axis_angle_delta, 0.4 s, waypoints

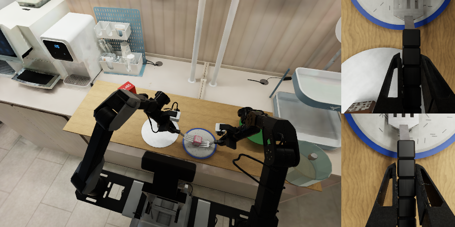R 350 -178 103, -4 47 -88, 100 5 -2, 16. L 342 61 129, 1 -60 -80, -100 -1 0, 16. Camera -95 -41 904, 56 15 -82, 26 -97 0

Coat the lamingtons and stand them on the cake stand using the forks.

right position: -0.1 0.2 0.0; rotation: 0.11 0.93 0.36 0.3; gripper: 0.0
left position: 0.1 -2.1 0.7; rotation: -0.37 0.46 -0.81 0.6; gripper: 0.0
